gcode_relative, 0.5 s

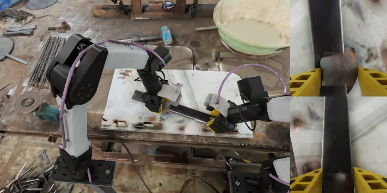R 216 -142 30, 21 61 -77, 95 -31 1, 37. L 263 41 38, -14 -31 -94, -93 37 2, 48. Camera -163 18 703, 57 11 -82, 10 -99 -7

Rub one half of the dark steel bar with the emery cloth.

T1 G91 G1 X0.4 Y-0.7 Z0.0 A0.0 B0.0 C0.0 S0.0
T2 G91 G1 X-8.9 Y-28.9 Z0.6 A0.3 B-0.4 C0.2 S4.1
